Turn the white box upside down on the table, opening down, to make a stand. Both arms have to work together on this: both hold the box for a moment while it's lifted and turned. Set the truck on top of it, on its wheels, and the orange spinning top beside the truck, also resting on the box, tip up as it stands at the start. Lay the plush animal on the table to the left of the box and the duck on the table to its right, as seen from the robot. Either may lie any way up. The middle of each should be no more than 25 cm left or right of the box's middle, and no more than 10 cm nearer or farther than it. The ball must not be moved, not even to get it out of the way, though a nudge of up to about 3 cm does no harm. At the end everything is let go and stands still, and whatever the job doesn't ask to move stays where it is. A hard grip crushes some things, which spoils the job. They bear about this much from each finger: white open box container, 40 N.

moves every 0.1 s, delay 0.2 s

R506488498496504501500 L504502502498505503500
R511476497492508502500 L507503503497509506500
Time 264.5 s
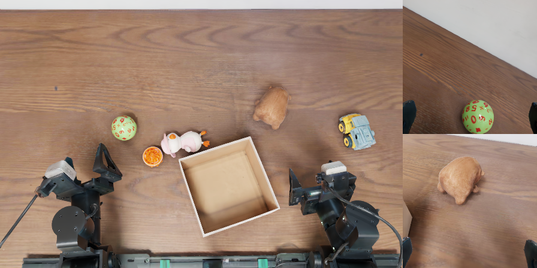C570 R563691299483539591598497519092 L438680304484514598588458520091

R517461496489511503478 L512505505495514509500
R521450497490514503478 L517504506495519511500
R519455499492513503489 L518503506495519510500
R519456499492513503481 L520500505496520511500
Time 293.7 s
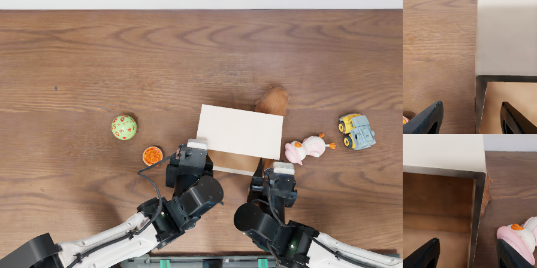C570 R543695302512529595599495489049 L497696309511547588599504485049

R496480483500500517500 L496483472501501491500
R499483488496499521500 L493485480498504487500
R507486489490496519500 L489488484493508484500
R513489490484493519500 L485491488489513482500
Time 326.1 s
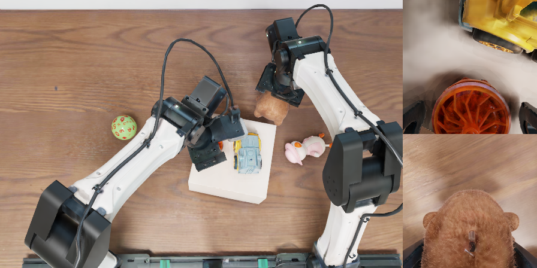C570 R550699348506599515591501458061 L507694311531595508530499405076

R462478522511500510490 L486469503501497499500
R451472526513500513490 L475457509503494498500
R449474525512500513490 L465459513504489498500
R453480521509500511490 L460464516506486497500
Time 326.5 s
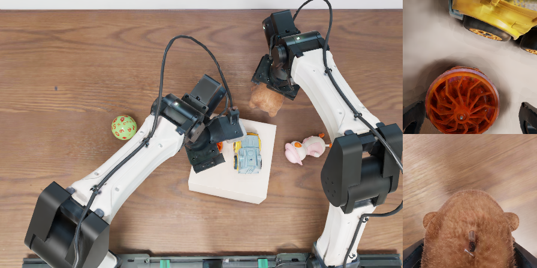C570 R544694354502597525590509458061 L504691309528596504531495405076

R457487518507500510490 L459472514505485498500
R468499512503500507490 L470481510504489499500
R466504506501501506490 L469484509503488500500
R460504504502500506490 L463486509502486500500
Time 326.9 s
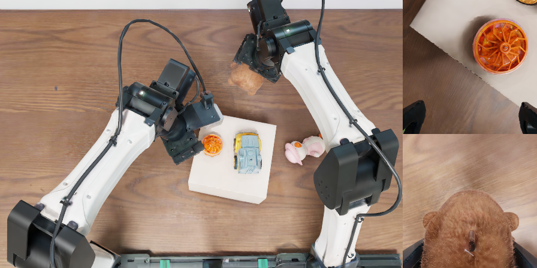C570 R531682361491592539589525461061 L492683312527596508543496410076

R452501504503500507490 L454485510502483501500
R462503503502500505490 L466486508504488501500
R464507497501501505490 L466487507503488501500
R463511492501501504490 L461488507502486502500
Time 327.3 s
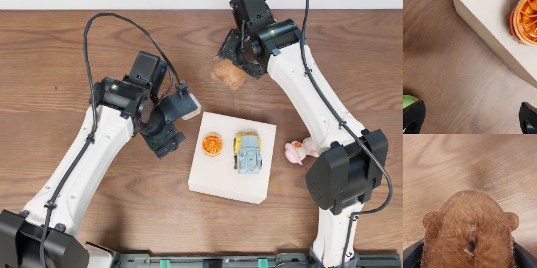C570 R521678363485589544587533464061 L481681315526596511555495417076

R456512487501501503490 L452487509502483502500
R467515486 L465486507504488502500
R470517483498502500490 L465484508505488502500
R471517483498503499490 L461483509504487503500
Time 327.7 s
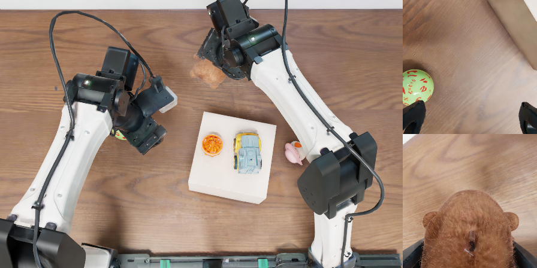C570 R508676361479585548586539466061 L470681317523597512567493426076

R467518480499503499490 L453482511504484503500
R472518483498502499490 L464484509504488503500
R472519482497502498490 L464487509503488504500
R472520482496503496490 L460488509502487504500
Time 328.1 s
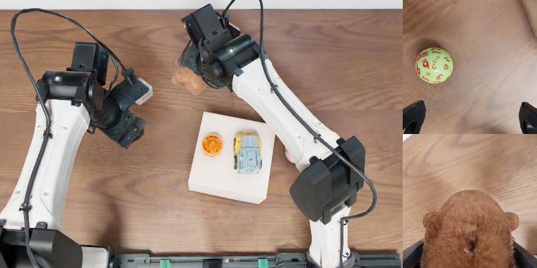C570 R498675356477584549585542467061 L459678319521597515577494436076

R466519481496503495490 L452489511502484504500
R470517487498502497490 L463493508501488504500
R472518484497502497490 L463494507500488504500
R475519480496503495490 L460492508500487504500
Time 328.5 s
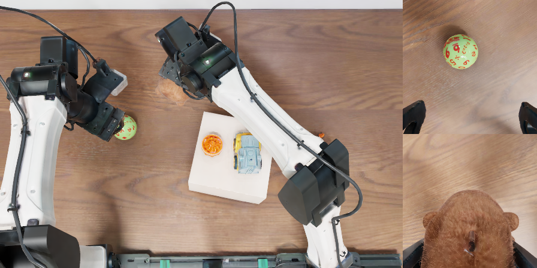C570 R488677349479586546585540466061 L448676321517597518585495447076

R471522477495504494490 L451491510500484504500
R474521481497502495490 L462493507500488504500
R480526478496502495490 L462493506500487504500
R488529474495503494490 L459492506499486504500
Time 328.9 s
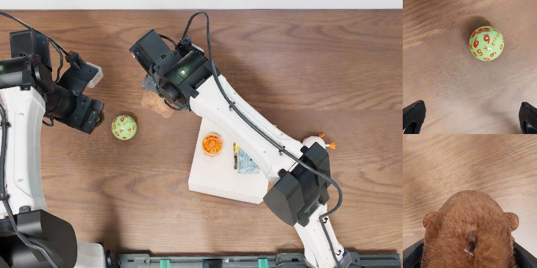C570 R480678342481588543586536465061 L436674323514597519591495459076

R490533469493503492490 L451491508499483504500
R492533473494502492490 L462494506499486504500
R495539470492502491490 L477496502500491504500
R501544468490502489490 L488496500500495503500
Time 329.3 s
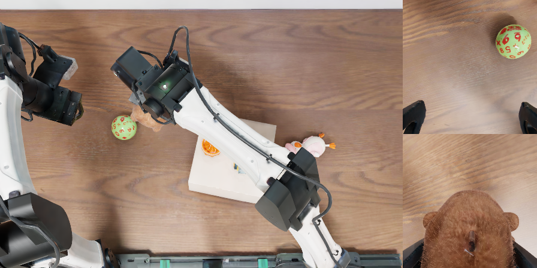C570 R475680334483590540587533463061 L425673326510598519595496470076

R503550461488502487490 L491496499500496503500
R501543469491502489490 L491496499500496503500
R500544468490501489490 L491496499500496503500
R502546466489501488490 L491496499500496503500
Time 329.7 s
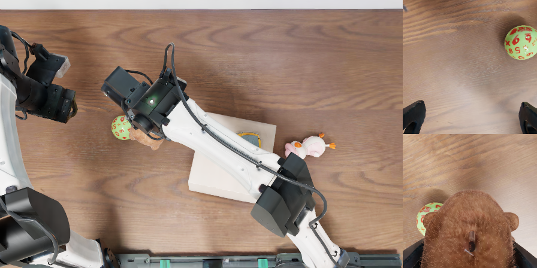C570 R474686325489594533589524461061 L423673326509598519596497473076

R503551461487501486490 L492497499500496502500
R502556461486501486490 L494498499
R501559463486501487490 L497499499
R503552473489501490490
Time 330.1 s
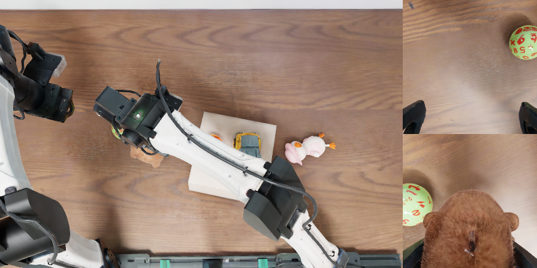C570 R473693316497597526590514459061 L421672326506598519597499476076

R505546481492501492490
R505538487494501494490
R504534490495501495490
R504531490496500495490
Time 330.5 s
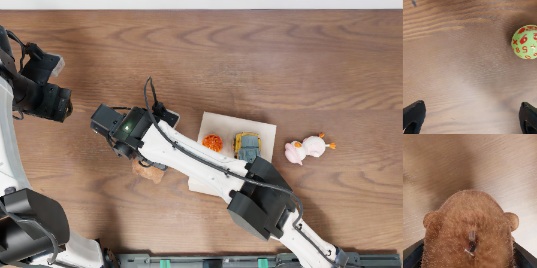C570 R473703310503598518590505458061 L421672326506598519597499477076

R505530490496500494490
R505527490496500494490
R505526490496500494490
R505525490496500495532
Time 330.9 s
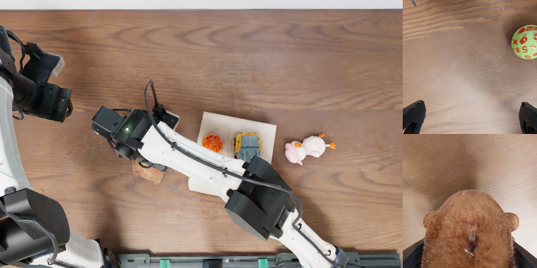C570 R473705310503598518590505457061 L421672326506598519597499477076

R505524490496500495532
R504520491497500495525
R502513493498500497500
R501506496
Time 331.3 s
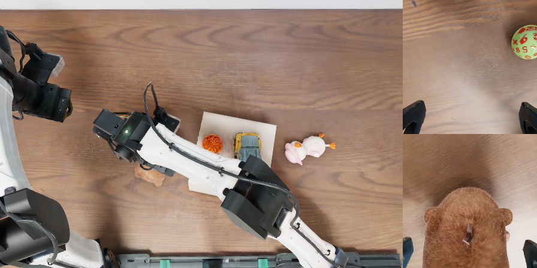C570 R474709309506599516590501457090 L421672326506598519597499477076

hold
hold
R500491501
R499483500
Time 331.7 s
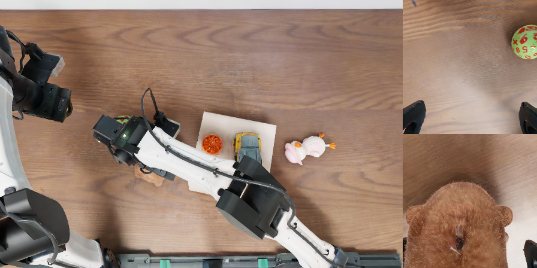C570 R474711307508599514590499457091 L421672326506598519597499477076

R497469500
R493455502501500503500
R491456503502500504500
R494457501503500506500
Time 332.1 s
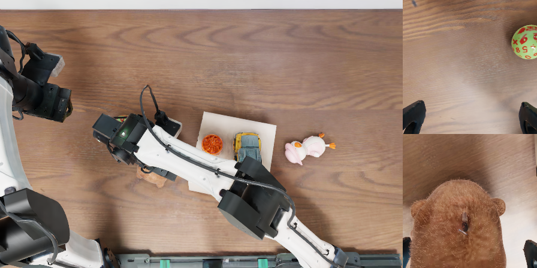C570 R476707306511599513590495457091 L421672326506598519597499477076

R499458498503500506500
R502452496504500506500
R507443494507500512500
R514438492510500516500
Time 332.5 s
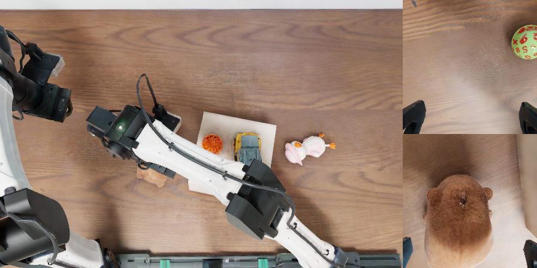C570 R476699306512599512590495457091 L421672326506598519597499477076

R523439488510500516500
R530451485509501514500
R534464484508501513500
R537472483507501511500
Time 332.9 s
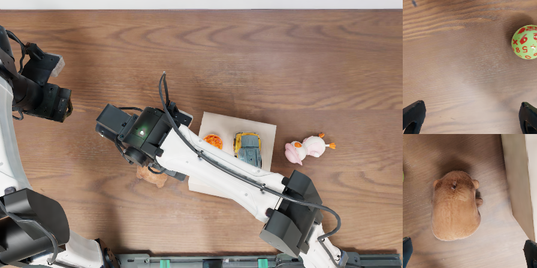C570 R481684303498598519590510457091 L421672326506598519597499477076

R538472484508501511500
R538471485508501512500
R539471485508501512500
R539472485509501512500
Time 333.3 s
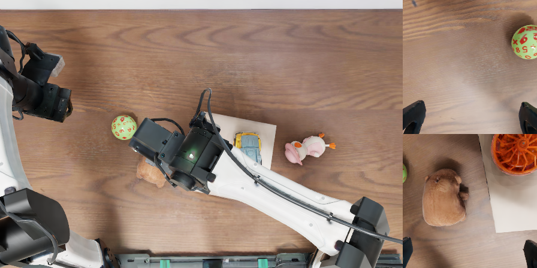C570 R492678296487596526587523457091 L421672326506598519597499477076

R539474486509501512500
R539475487508502512500
R539476488508502512500
R539477488508502512500
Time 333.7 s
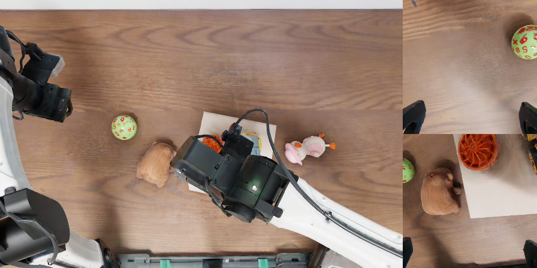C570 R504671289475591533584537460091 L421672326506598519597499477076

R536479488508501511500
R525483493506501508500
R521487494505500506500
R520491494504500504500
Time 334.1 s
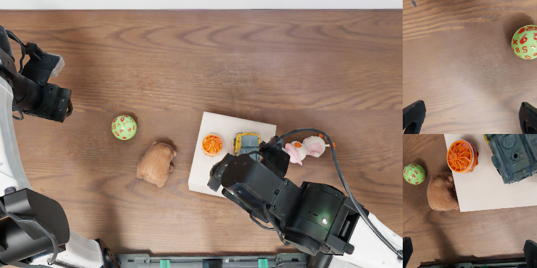C570 R516665285465585540577551461091 L421672326506598519597499477076

R520490493504500504500
R518489494504499504500
R516492496504499503500
R514495497503499502500
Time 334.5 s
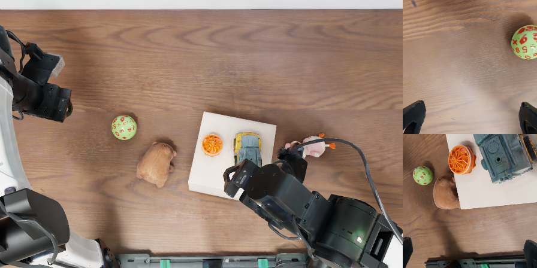C570 R521662282460581543573557462091 L421672326506598519597499477076

R513495496503499502500
R513494496503499502500
R513495496
R512495497502500501500
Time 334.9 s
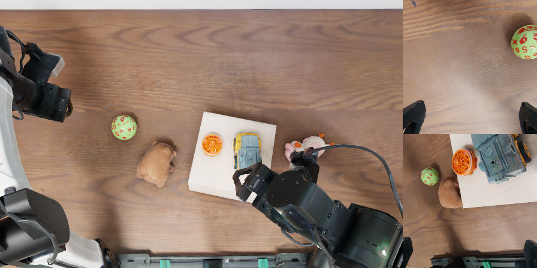C570 R525660281456578546570561464091 L421672326506598519597499477076

R509496498
R507497499
R506498500
R506498500
